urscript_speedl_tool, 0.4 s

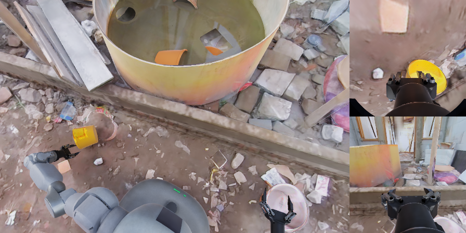R 443 895 -14, 30 29 91, 95 0 -31, 97. L -673 1323 261, 30 86 40, -55 -19 81, 51. Camera 1411, 0 94 35, 100 0 0

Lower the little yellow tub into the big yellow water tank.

speedl(in_tool([0.000, 0.000, 0.000, 0.00, 0.00, 0.00]), a=5) # right
rq_move(0) # right
speedl(in_tool([-0.017, -0.003, 0.068, 0.00, 0.00, 0.00]), a=5) # left
rq_move(132) # left
